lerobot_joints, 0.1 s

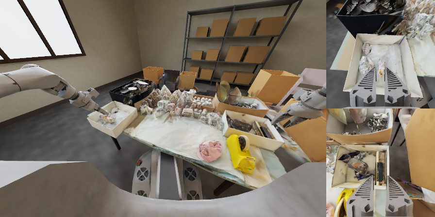R joints 69 -80 -163 -63 103 -70 0, 164 -685 180, 23 -10 -97, -41 -91 0, 48. L joints 14 84 73 -90 -60 55 -30, 327 483 136, 44 -15 -88, -38 -93 -3, 32. Base. Camera -234 23 587, 81 0 -58, 0 -100 -1
{"right_j1.pos": 68.6, "right_j2.pos": -80.2, "right_j3.pos": -163.1, "right_j4.pos": -63.1, "right_j5.pos": 103.0, "right_j6.pos": -70.3, "right_j7.pos": -0.4, "right_grip.pos": 40, "left_j1.pos": 14.1, "left_j2.pos": 84.4, "left_j3.pos": 72.6, "left_j4.pos": -90.1, "left_j5.pos": -60.3, "left_j6.pos": 55.3, "left_j7.pos": -30.1, "left_grip.pos": 27, "forward.pos": 0.0, "left.pos": 0.0, "turn_left.pos": 0.0}

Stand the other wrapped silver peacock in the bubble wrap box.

{"right_j1.pos": 68.6, "right_j2.pos": -80.2, "right_j3.pos": -163.1, "right_j4.pos": -63.1, "right_j5.pos": 103.0, "right_j6.pos": -70.3, "right_j7.pos": -0.4, "right_grip.pos": 42, "left_j1.pos": 19.8, "left_j2.pos": 84.7, "left_j3.pos": 62.9, "left_j4.pos": -90.4, "left_j5.pos": -55.8, "left_j6.pos": 58.5, "left_j7.pos": -35.2, "left_grip.pos": 28, "forward.pos": -0.1, "left.pos": 0.2, "turn_left.pos": 0.0}
